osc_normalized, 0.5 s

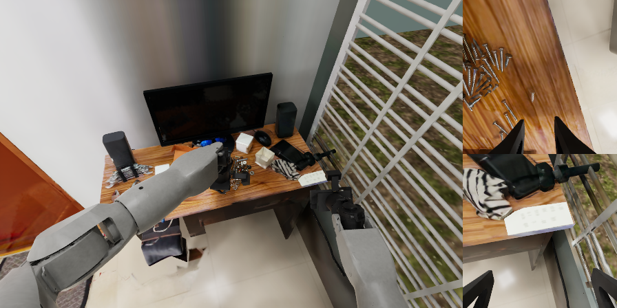R 586 -277 91, 77 -5 -63, 3 -99 12, 89. L 619 100 53, 2 -3 -100, -100 9 -2, 26. Base. Camera 161 61 826, 63 0 -77, 0 -100 0

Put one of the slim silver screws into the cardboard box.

[0.000, 0.000, 0.000, 0.000, 0.000, 0.000, -0.98, 0.028, -0.008, -0.068, 0.038, 0.036, -0.076, 0.41, 0.000, 0.000, 0.000]
